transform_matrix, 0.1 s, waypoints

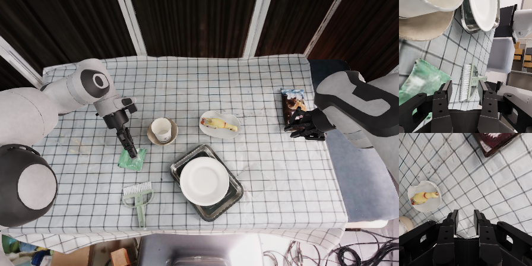R 557 -309 164, 9 42 -90, -54 -74 -40, 24. L 495 234 84, -71 -38 -59, -53 -27 80, 40. Camera 233 -17 865, 40 2 -92, 3 -100 -1
right matrix: 0.838 -0.539 0.085 0.557 -0.520 -0.743 0.422 -0.309 -0.164 -0.398 -0.903 0.164; gripper: 0.024
left matrix: 0.463 -0.531 -0.710 0.495 -0.886 -0.265 -0.379 0.234 0.013 0.805 -0.593 0.084; gripper: 0.040

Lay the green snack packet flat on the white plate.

right matrix: 0.837 -0.540 0.085 0.558 -0.522 -0.742 0.421 -0.309 -0.165 -0.397 -0.903 0.163
left matrix: 0.403 -0.522 -0.752 0.516 -0.915 -0.233 -0.328 0.228 -0.004 0.820 -0.572 0.054
